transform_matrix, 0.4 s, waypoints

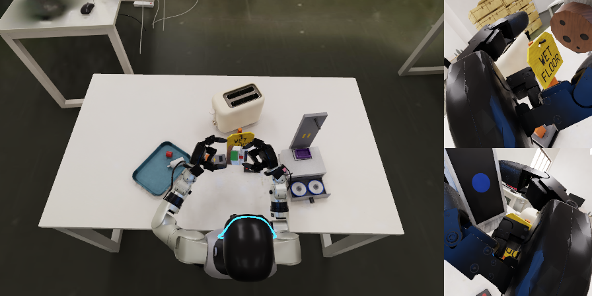R 313 -26 238, -15 98 17, 81 2 59, 46, tips 3 56 133, 1 112 128, -40 45 61. L 334 46 217, -4 -100 6, -84 1 -54, 77, tips -9 -39 132, -10 -130 135, -41 -42 56. Camera -120 48 1046, 50 1 -87, 1 -100 0
right matrix: -0.570 0.808 -0.147 0.313 -0.220 0.022 0.975 -0.026 0.791 0.588 0.166 0.238; gripper: 0.046; thumb: 0.003 0.056 0.133; index: 0.001 0.112 0.128; middle: -0.040 0.045 0.061
left matrix: -0.540 -0.840 -0.043 0.334 0.072 0.006 -0.997 0.046 0.838 -0.542 0.057 0.217; gripper: 0.077; thumb: -0.009 -0.039 0.132; index: -0.010 -0.130 0.135; middle: -0.041 -0.042 0.056

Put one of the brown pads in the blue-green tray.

right matrix: -0.575 0.801 -0.166 0.309 -0.225 0.040 0.973 -0.021 0.786 0.598 0.157 0.238; gripper: 0.000; index: 0.001 0.112 0.129
left matrix: -0.522 -0.849 -0.076 0.332 0.096 0.030 -0.995 0.037 0.847 -0.527 0.066 0.205; gripper: 0.084
